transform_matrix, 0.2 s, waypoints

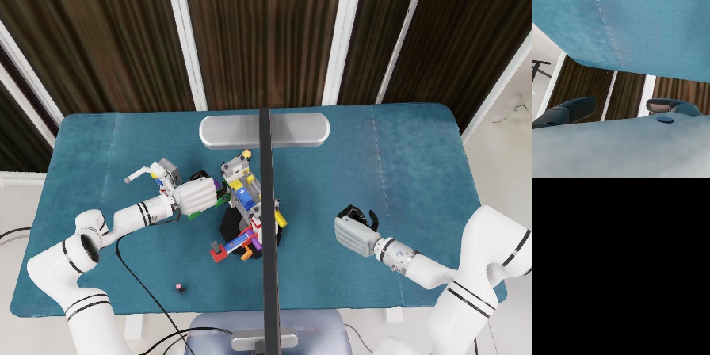R 393 -251 257, 72 -34 -60, 24 94 -24, 50, tips -12 92 129, -26 131 150, -24 69 86, -40 74 74, -55 78 62. L 527 143 207, 74 -4 -68, 0 -100 6, 99, tips -10 68 142, 0 157 149, 10 72 83, 28 75 80, 45 79 71. Camera -43 0 1238, 49 -2 -87, -6 -100 -1
right matrix: -0.647 0.244 0.722 0.393 -0.023 0.941 -0.339 -0.251 -0.762 -0.236 -0.603 0.257; gripper: 0.050; thumb: -0.012 0.092 0.129; index: -0.026 0.131 0.150; middle: -0.024 0.069 0.086; ring: -0.040 0.074 0.074; little: -0.055 0.078 0.062
left matrix: 0.677 0.000 0.736 0.527 0.042 -0.998 -0.039 0.143 0.734 0.057 -0.676 0.207; gripper: 0.099; thumb: -0.010 0.068 0.142; index: 0.000 0.157 0.149; middle: 0.010 0.072 0.083; ring: 0.028 0.075 0.080; little: 0.045 0.079 0.071

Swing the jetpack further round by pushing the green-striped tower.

right matrix: -0.646 0.244 0.723 0.393 -0.023 0.941 -0.338 -0.251 -0.763 -0.235 -0.602 0.258; gripper: 0.055; thumb: -0.011 0.092 0.128
left matrix: 0.671 -0.002 0.741 0.543 0.040 -0.998 -0.039 0.127 0.740 0.056 -0.670 0.208; gripper: 0.106; thumb: -0.010 0.069 0.142
